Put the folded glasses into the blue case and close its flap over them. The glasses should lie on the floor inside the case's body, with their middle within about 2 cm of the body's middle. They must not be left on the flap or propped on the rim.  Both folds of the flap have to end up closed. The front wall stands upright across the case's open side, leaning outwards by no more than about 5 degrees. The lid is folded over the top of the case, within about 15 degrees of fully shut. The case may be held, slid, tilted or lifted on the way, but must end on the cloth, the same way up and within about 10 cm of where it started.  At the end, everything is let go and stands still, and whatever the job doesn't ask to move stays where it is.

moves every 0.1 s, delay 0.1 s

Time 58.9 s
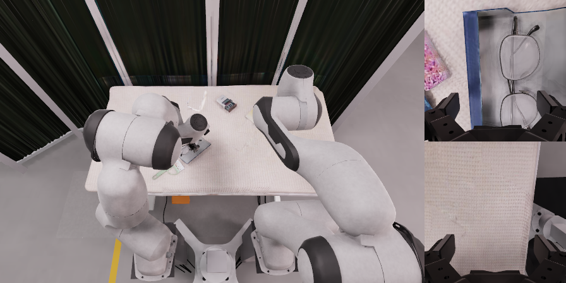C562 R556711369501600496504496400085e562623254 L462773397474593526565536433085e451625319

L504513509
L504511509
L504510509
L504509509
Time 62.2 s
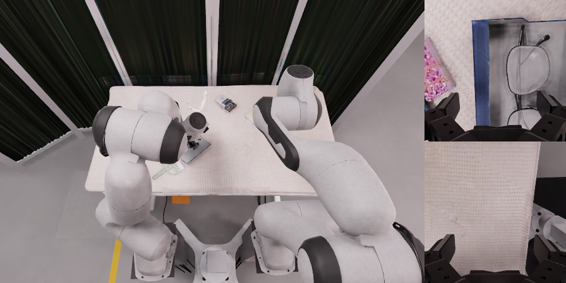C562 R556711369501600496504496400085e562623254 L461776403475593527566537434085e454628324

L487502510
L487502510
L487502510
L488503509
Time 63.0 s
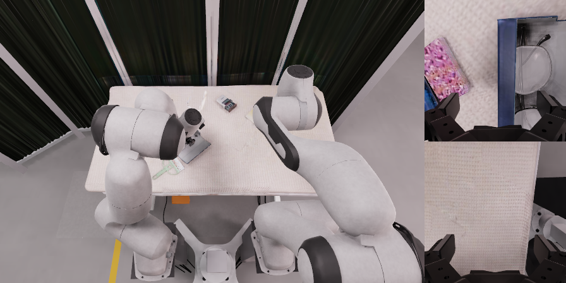C562 R556711369501600496504496400085e562623254 L456776408475593528565538434085e452629326

L492504504
L494504502
L496504501
L496504501
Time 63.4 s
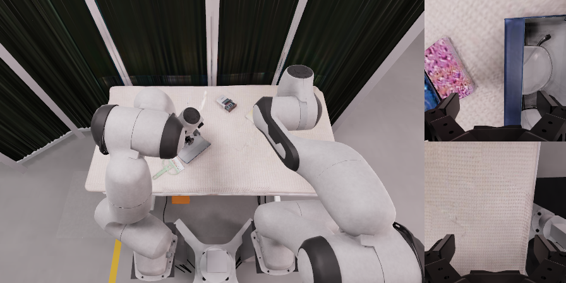C562 R556711369501600496504496400085e562623254 L455776409475593528565538434085e452629327

L496504501
L496504501
L496504500
L496503500
L497503500
L498502499
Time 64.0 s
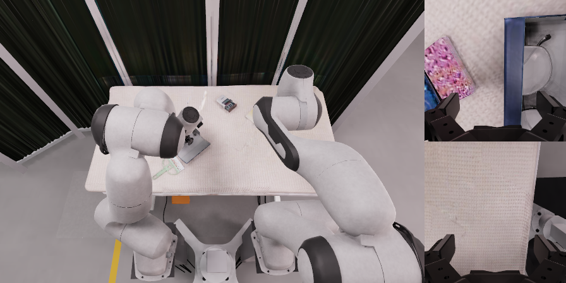C562 R556711369501600496504496400085e562623254 L454776409475593527565537434085e452630327

L499502499
L499501499
L499501499
L499501499
L499501499
L499501499
L499501498
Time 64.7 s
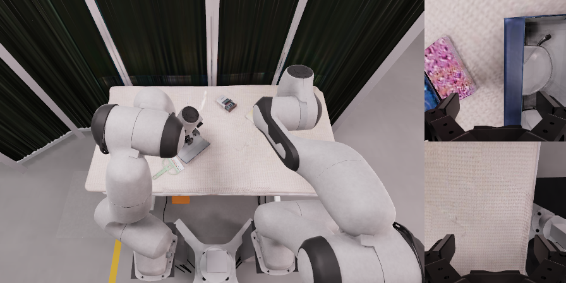C562 R556711369501600496504496400085e562623254 L454776409475593527565536433085e452630328

L499501498
L499501498
L500501498
hold
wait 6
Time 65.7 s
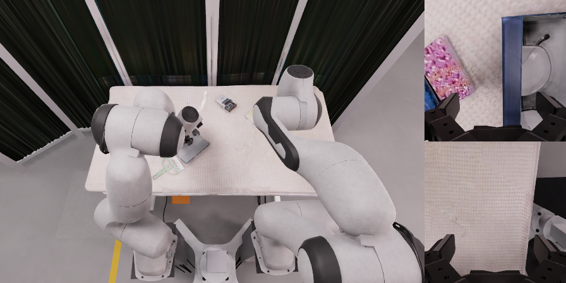C562 R556711369501600496504496400085e562623254 L454777409475593526564536433085e452630328

L501499497
L503498495
L506497492
L508495490
L512491486
L514486483
L522475476
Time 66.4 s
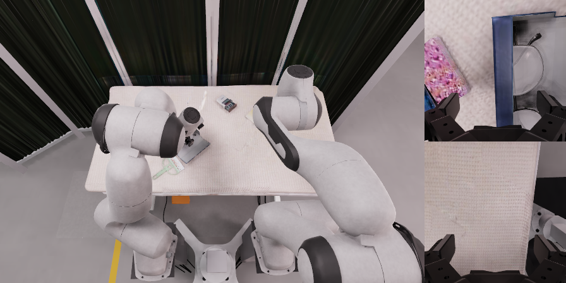C562 R556711369501600496504496400085e562623254 L456778407475593525563536431085e452630327

L528464469
L532463464
L532467463503498499500
L527474465503498499500
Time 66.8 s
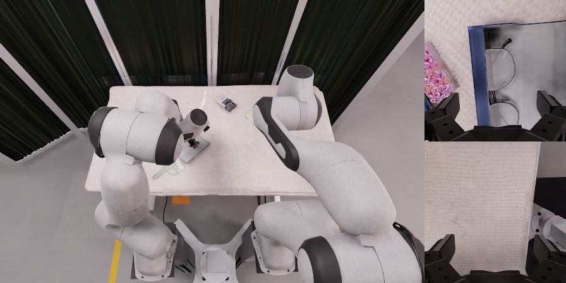C562 R556711369501600496504496400085e562623254 L463773401474593525562536430085e452626322

L521482470503498499500
L515490477503497499500
L511496482503497499500
L509498486503498499500
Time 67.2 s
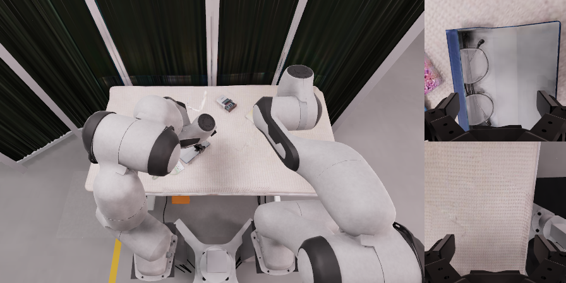C562 R556711369501600496504496400085e562623254 L470770394474593525562536430085e451623316

L508498489503498500500
L508499491503499500500
L508500492503499500500
L508501492504499500500
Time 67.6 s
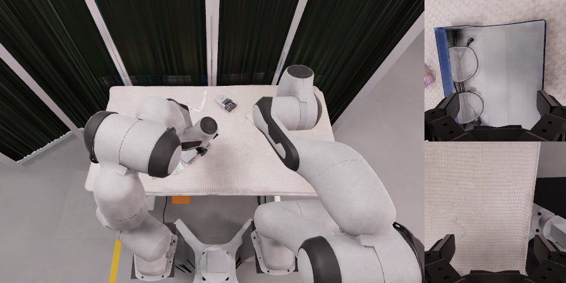C562 R556711369501600496504496400085e562623254 L472771391474593525563536431085e452623315

L508502493504498500500
L506501494503498500500
L505499496503499500500
L503497498503499500500
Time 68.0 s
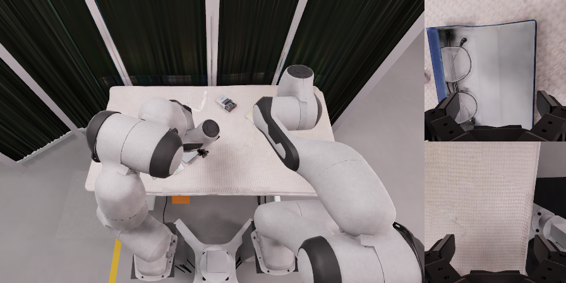C562 R556711369501600496504496400085e562623254 L473772390474593525563536431085e453624316

L503496499503499499500
L503496499503499499500
L503496499503499499500
L503496499503499499500
L503496499503499499500
L503496499503499499500
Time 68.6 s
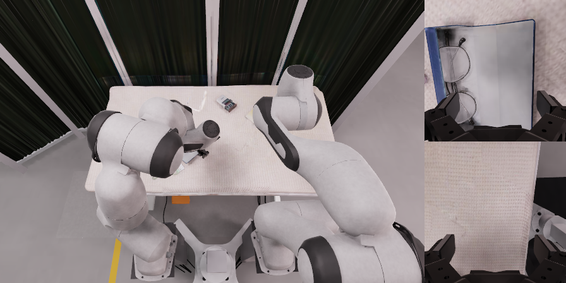C562 R556711369501600496504496400085e562623254 L473773389474593526563537431085e453624316

L502496499
L501496499
L499496500
L499496500
